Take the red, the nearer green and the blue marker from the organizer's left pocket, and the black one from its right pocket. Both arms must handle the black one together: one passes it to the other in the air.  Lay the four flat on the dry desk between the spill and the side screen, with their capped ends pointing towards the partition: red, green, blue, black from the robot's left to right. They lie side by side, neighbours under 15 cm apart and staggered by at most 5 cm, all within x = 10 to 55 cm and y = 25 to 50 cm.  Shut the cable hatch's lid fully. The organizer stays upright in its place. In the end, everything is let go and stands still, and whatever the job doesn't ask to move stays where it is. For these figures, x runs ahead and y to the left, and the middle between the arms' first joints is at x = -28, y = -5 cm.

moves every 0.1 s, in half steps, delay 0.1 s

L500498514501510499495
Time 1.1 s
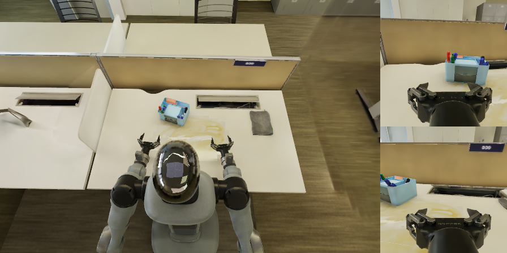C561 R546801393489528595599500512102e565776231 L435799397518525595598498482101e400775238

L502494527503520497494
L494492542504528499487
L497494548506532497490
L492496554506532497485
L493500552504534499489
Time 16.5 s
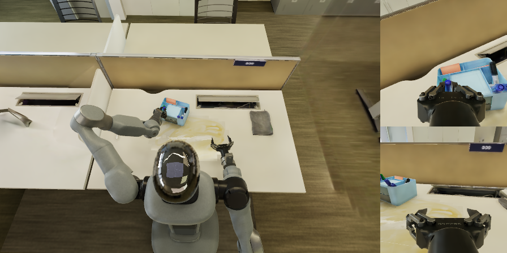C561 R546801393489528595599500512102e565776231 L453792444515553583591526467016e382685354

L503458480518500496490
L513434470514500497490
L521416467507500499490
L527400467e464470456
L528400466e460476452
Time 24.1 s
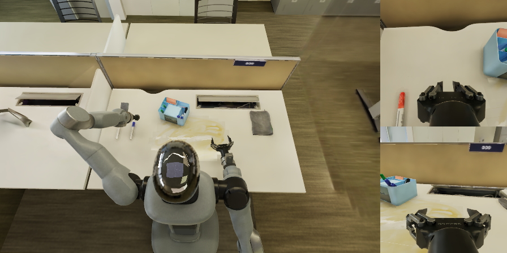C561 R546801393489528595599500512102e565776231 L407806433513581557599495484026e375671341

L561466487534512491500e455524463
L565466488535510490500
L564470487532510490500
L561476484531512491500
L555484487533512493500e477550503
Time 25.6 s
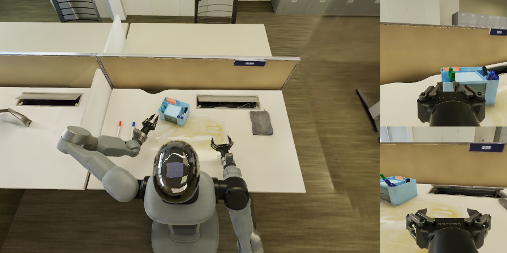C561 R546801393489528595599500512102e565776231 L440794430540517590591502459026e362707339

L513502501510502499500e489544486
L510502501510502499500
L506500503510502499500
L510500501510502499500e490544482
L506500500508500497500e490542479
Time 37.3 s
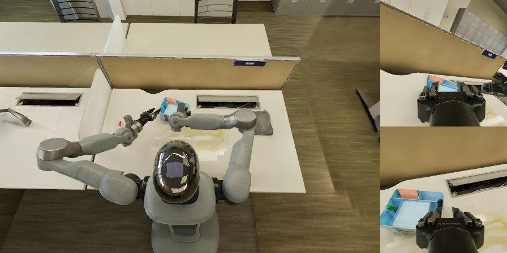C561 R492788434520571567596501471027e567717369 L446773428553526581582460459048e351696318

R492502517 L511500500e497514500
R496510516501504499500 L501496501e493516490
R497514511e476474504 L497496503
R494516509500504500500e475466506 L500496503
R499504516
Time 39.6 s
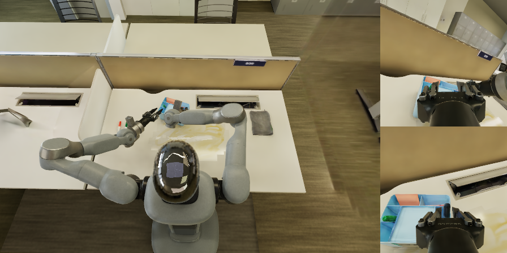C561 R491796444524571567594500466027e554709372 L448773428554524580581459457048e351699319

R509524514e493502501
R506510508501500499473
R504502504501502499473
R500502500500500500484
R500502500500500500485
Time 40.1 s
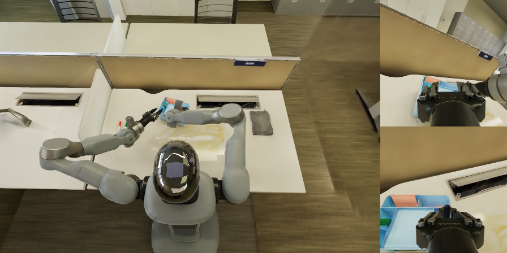C561 R491799446525570567594500466016e553709372 L448773428554524580581459457048e351699319

R500502500500500500485
R501502499500500500485
R506482517
R510460532
R517434551
R519424558
R514410548
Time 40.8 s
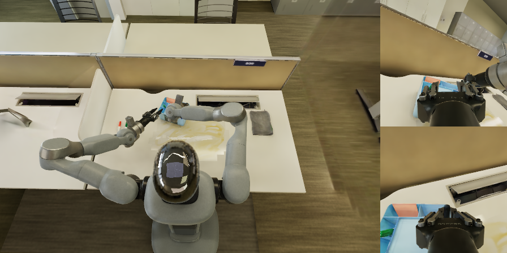C561 R494789453524571566594499466016e555705371 L448773428554524580581459457048e351699319

R510398535
R503388520e516462493
R499384510e513464493
R496430504
R497474503
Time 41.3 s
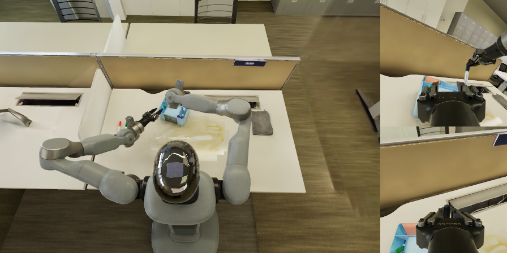C561 R494765458524570567594500466016e557697370 L448773428554524580581459457048e351699319

hold
hold
hold
hold
R480500494500490506490
R462498490499482510490
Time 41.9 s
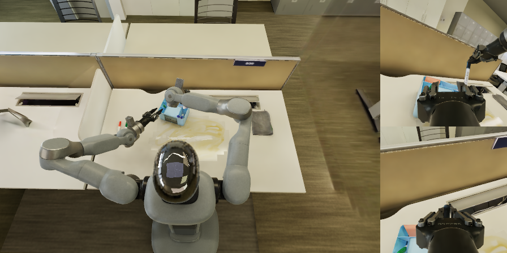C561 R493766458522571567595501468016e559696370 L448773428554524580581459457048e351699319

R446496486499474513490
R436498485501470516490
R435498483501470516490
R433500482499470516490
R432496483500468517490e528532497
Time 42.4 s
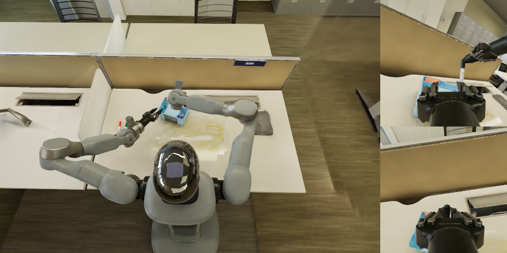C561 R477765454494572569599514493016e565698368 L448773428554524580581459457048e351699319

R435496483500470517490e528538497
R435500480499470516490
R433496482500468517490
R439496482500472517490
R441498480500474514490
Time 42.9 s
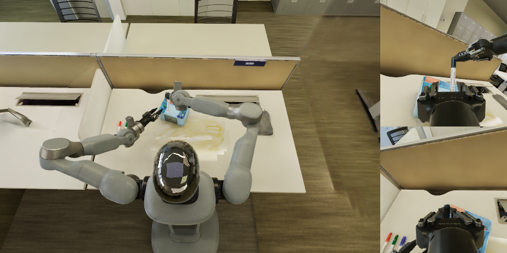C561 R460764450465569564594528521016e570704368 L448773428554524580581459457048e351699319

R446498472500480508490e500530503
R463498472500490506490e497528503
R465498470500492506490
R477496483
R482496485
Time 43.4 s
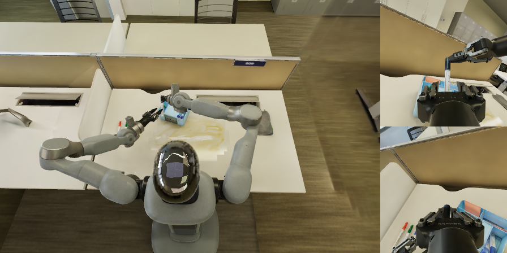C561 R451764444455567559589533531016e570708368 L448773428554524580581459457048e351699319

R483496483
R482498479
R484498482
R484498484
R486496486
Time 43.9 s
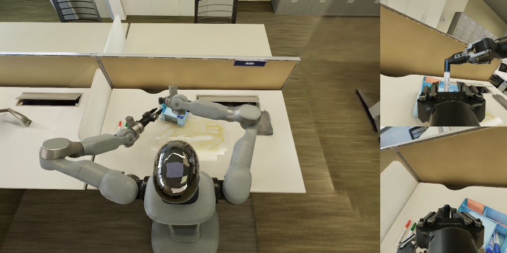C561 R449764440455566560589533531016e569709368 L448773428554524580581459457048e351699319

R486496486
R487498487e496514501
R490498493e496514501
R493500496
R496496499
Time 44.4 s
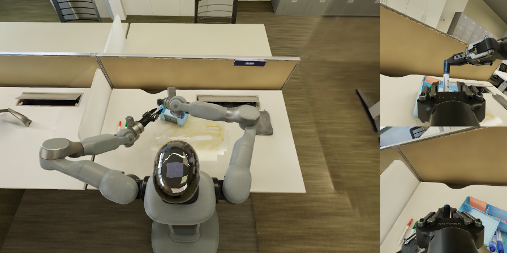C561 R447764438455566559589533531016e569710368 L448773428554524580581459457048e351699319

R496498499
R496498499
hold
hold
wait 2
L497502500500500500489
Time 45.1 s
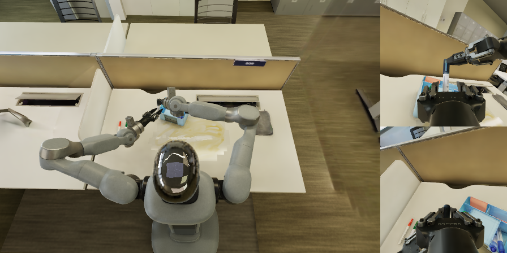C561 R447763438454566559589533531016e568710368 L448773428554524580581459457048e351699319

L494504503500500500489
L496502504500500500460
L499502501500500500461
L501500499500500500474
L501500499500500500486
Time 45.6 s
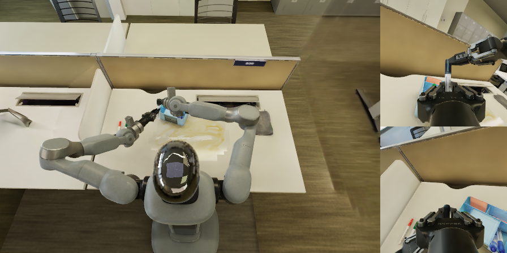C561 R447763438454566559589533531016e568710368 L447773429554524580581460458015e351699319

L501500499500500500486
L503500500500500500486
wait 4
R500500500499500501521
R500500500499500501521
R500500500500500500518
R504502501500500500506
hold
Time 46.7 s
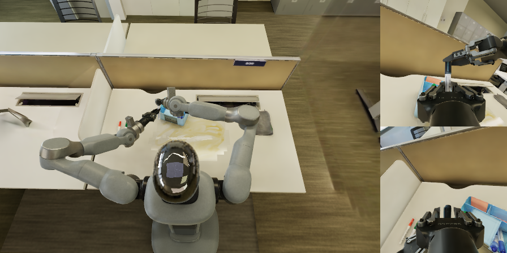C561 R446763438454566559589534531036e568710368 L447773429554524580581460458015e352699320

hold
hold
hold
R514480508499500499500
R527460518
R547470535501504496500
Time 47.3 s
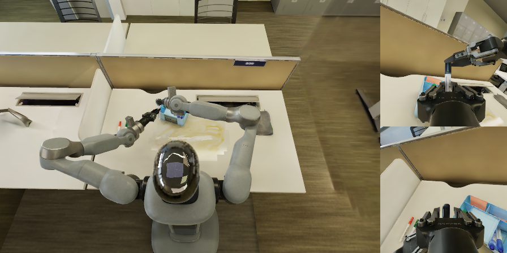C561 R450760439455567558589533531036e571709367 L447773429554524580581460458015e351699318

R558500538501506493500
R562522534500504492494 L487502493492498506490
R562522534499504493494e525516491 L476504485482496513490
R564524532497506492493e524518490 L466506480476492518490
R561528532496506493500 L462514479473490521490
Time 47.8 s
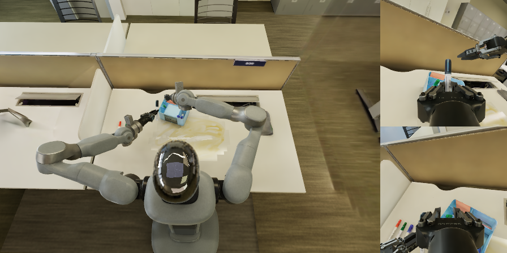C561 R463765446461571559592527528030e576709365 L442776426548539578586463465015e350699314

R560526531499504493500 L459526479473492521490e490512465
R564528532499504493500 L458534480475492520490e493510482
R562528531499504493495 L456542487477492517490
R564528532499506493495 L460546489480494517490
R562528531497506492494 L456552493479494518490
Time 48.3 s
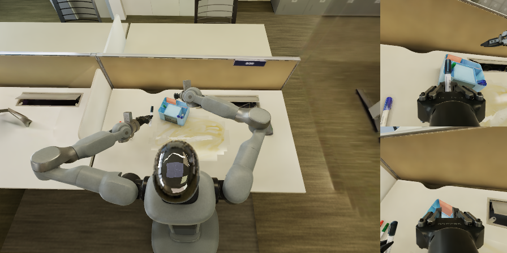C561 R480772454468575559595521525024e581710363 L431788421533566568594473481015e349698311

R562528531497504492500 L455554492479492518490
R564528532499504493495 L452554492479492518490
R565528534499506493500 L455558489476494518490e513490535
R562530531497506492495e507486496 L452556492477494520490e516492538
R562528531499506493500e506480497 L453554493479492518490
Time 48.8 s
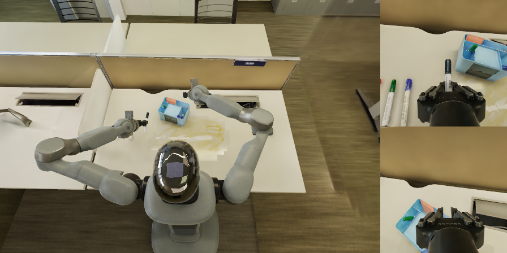C561 R493779460474578558596515522018e584711362 L420801418518581555598485490015e352694319

R565522534500504492500 L455554492480492517490
R567522535500504492500 L453554493479494518490
R565522534499506493495 L459560493482494516490
R565524531497506492495 L463562497486494514490e523510545
R565528531497506492495e496484501 L475564497492496509490e516524535
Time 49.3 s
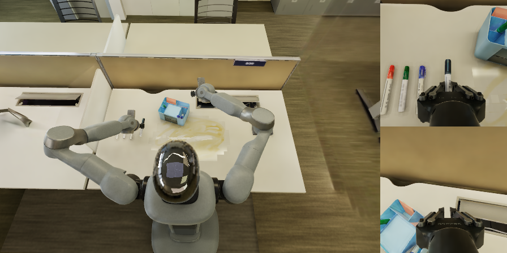C561 R508786467482580557598508519012e585709361 L411816415503591541600498497015e358691330

R564528532499504493500e494480503 L489560503
R562524534500504492500 L494534503
R561526532500504492500 L496510501
R552534530500504494500 L499498504
R551544525499504496500
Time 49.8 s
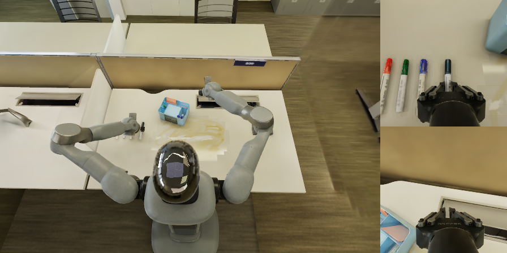C561 R523794474488581557599503517010e584707362 L410824415502592539600499498015e360695335

R531528514e487488507
R525526511e484484507
R524522518
R530528518501502496500
R516520510
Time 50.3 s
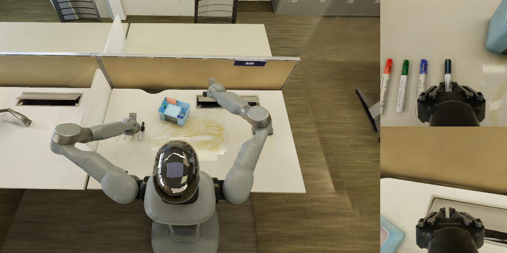C561 R530802477491582556599501515010e582708363 L410824415502592540600499497015e360695335

R507516507
R509514508e487490507
R513518507e484488507
R511508508
R510504510
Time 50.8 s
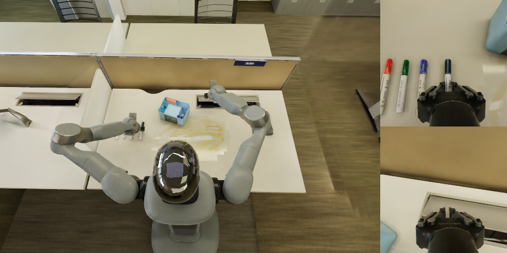C561 R532807478491582556599501515010e580708364 L410824415502592540600499497015e360695335

R507506510
R507512507
R506512506e486494506
R503506506e489490506
R503494506
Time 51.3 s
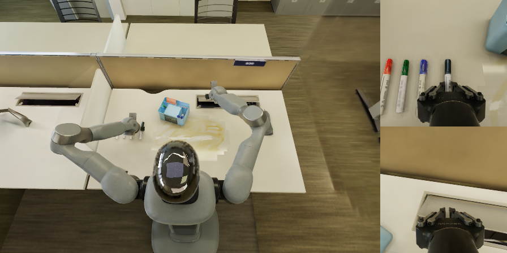C561 R534811478491583556599501515010e579708364 L410824415502592540600499497015e360695335

R500490508
R500492506
R500494506
R499494504
R499494504
R500496503
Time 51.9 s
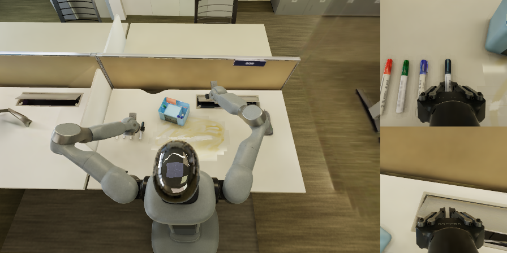C561 R534810479491582556599501515010e578708365 L410824415502592540600499497015e360695335

hold
hold
R500516489 L500498500500500500514
R500534475 L500496500500500500512
R500556463 L499474499499500501510
R498566462 L499454496
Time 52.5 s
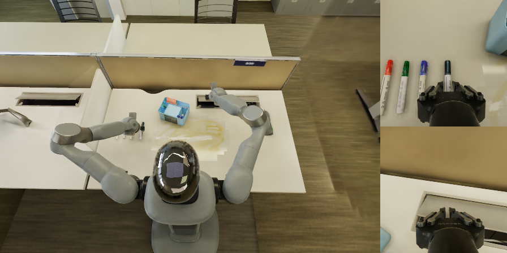C561 R534814477491581557599500515010e579709364 L409822416501592540600500497026e360694333

R498562470 L503438489500500497510
R501560476 L504434476500500497510
R500548483 L504448476499500499507
R501528490 L507450473499502499515
R499510496 L501450470499500499513
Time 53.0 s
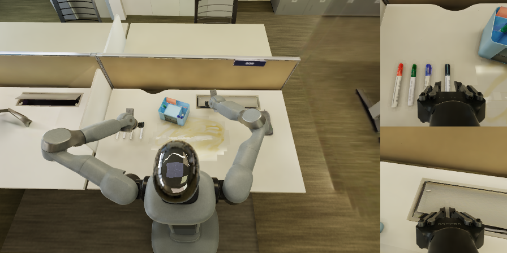C561 R534824473491582557599501515010e580714364 L409806413501592540600500497039e355691325

R500508494 L506452472499500499509
R500508494 L506474480
R500508494 L506480483499500499514
R500508494 L501480482499500499514
R500508494 L504478484499500499509
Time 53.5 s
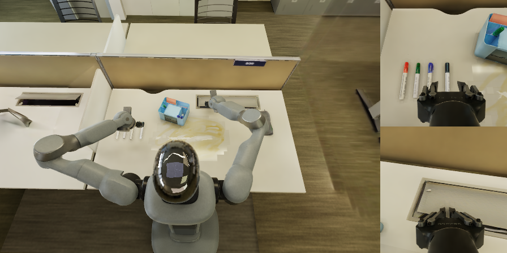C561 R534824473491582557599501515010e580714364 L409797409501592540600500498059e352691317

R500506494 L504484484
R500506494 L504486487
R500506494 L503488489e501486490
R499506496 L503488489e503480492
R499506496 L503490489
